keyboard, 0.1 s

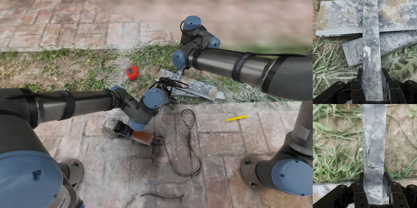R 146 698 556, -2 100 -5, 89 0 -46, 34. L 45 693 352, 22 86 46, 90 1 -44, 34. Camera 743, -2 92 40, 100 2 0

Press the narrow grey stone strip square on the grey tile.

R> a1 f2 w1 x34 L> d1 f1 x34
